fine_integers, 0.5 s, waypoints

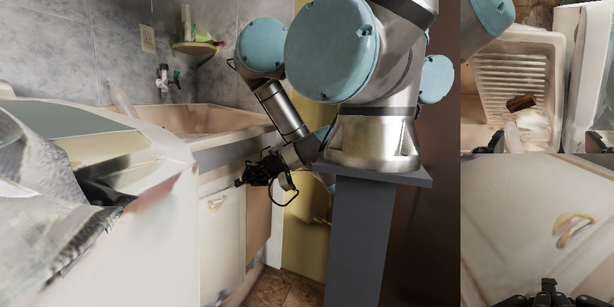R 349 90 419, 84 17 -51, 24 73 64, 0. L 374 270 964, 45 0 -89, -1 100 0, 88. Camera -3 688 660, 53 -82 -20, -84 -54 0
34875,8975,41884,6789,20624,6083,31,37407,26980,96377,-158,26720,29,8757

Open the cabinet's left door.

37443,6820,41284,4715,21652,3317,52,37408,26984,96379,-159,26719,31,8760
